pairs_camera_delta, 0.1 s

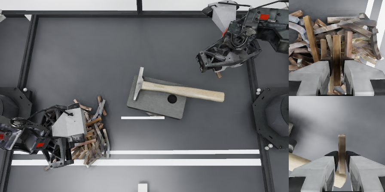R 213 -83 605, 2 29 96, 96 -27 6, 9. L -187 116 598, 35 20 92, 24 93 -29, 10. Camera 704, -1 -29 -96

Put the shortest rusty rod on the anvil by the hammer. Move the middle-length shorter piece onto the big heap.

R: position x=+0 y=+0 z=+0 grip=-9 | L: position x=-5 y=+3 z=+0 rotation rx=+0.5 ry=+0.0 rz=+0.1 grip=-10
